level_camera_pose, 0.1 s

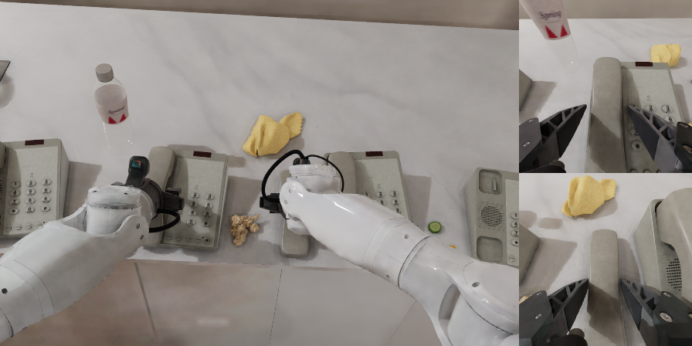R 110 832 597, 1 85 53, 100 0 -1, 44. L -171 796 594, 5 67 74, 100 1 -8, 62. Camera 862, 4 77 63, 100 -5 0
R528708399501585553600500499044 L457699398505567574600501492062

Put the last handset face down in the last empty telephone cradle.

R528705399501585553600499499000 L457696397505567574600501492063
